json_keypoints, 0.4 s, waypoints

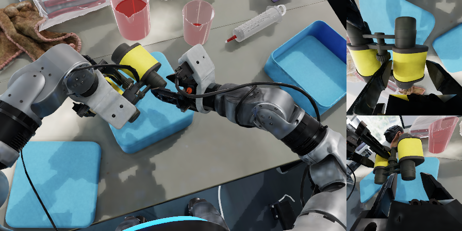R 362 -53 135, 60 67 -43, 59 -74 -34, 47. L 360 65 135, 18 -14 -97, -57 79 -22, 68. Camera 87 -9 667, 36 -8 -93, -23 -97 0
{"right": {"points": [289.2, -133.6, 185.9, 342.1, -28.1, 146.0, 381.1, -77.2, 123.5]}, "left": {"points": [338.9, 82.4, 251.5, 335.0, 100.0, 125.0, 385.2, 30.5, 144.3]}}

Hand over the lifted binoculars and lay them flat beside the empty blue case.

{"right": {"points": [292.5, -128.3, 181.7, 346.5, -24.1, 141.5, 383.3, -70.4, 120.1]}, "left": {"points": [339.9, 83.3, 252.0, 347.4, 84.5, 129.9, 374.8, 47.4, 140.4]}}
